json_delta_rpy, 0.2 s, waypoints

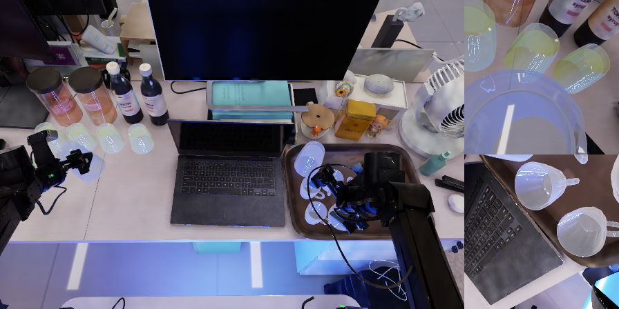R 281 -266 159, 37 32 -87, -64 -60 -49, 87. L 406 354 128, 77 -23 -60, 6 -91 42, 67. Camera -4 -29 847, 51 -3 -86, -1 -100 2

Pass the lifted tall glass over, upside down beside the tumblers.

{"right": {"position": {"x": -6.8, "y": -23.1, "z": -8.3}, "rotation": {"roll": -4.6, "pitch": 7.8, "yaw": -0.4}}, "left": {"position": {"x": 18.3, "y": 34.2, "z": 1.7}, "rotation": {"roll": 7.9, "pitch": -2.6, "yaw": 1.9}, "grip": 0.29}}
